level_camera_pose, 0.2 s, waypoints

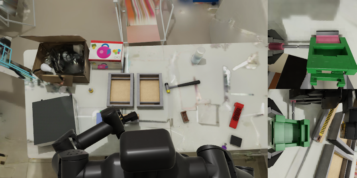R 57 1248 106, -32 71 63, 89 0 46, 66. L -66 1275 110, 33 71 -63, 32 -71 -63, 15. Camera 1308, -1 94 33, 100 1 0
R514812276468571563589500546066 L484819277533571437532429437015

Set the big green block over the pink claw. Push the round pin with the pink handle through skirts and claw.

R514812276468571563589500546025 L484819278532571437531429437008
